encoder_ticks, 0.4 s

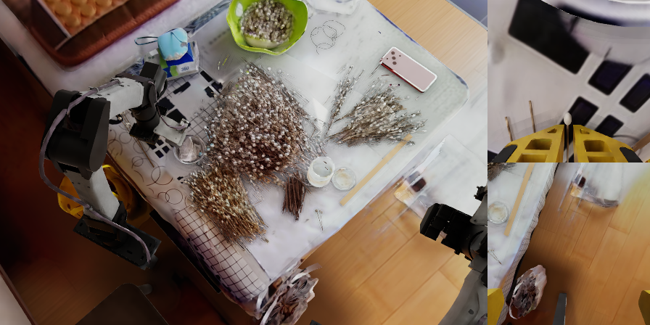R joints -12 78 97 -84 -5 -11, 274 -353 309, 43 1 -90, 0 -100 -1, 94. L joints 12 103 56 -45 0 94, 279 369 12, -3 0 -100, -99 -13 3, 4. Camera -59 -77 1088, 33 17 -93, 45 -89 0
1915,2932,3150,1087,1989,1928,94,2182,3218,2690,1533,2052,3119,4

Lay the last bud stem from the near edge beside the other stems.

1915,2932,3150,1087,1989,1928,94,2178,3183,2720,1500,2049,3112,16
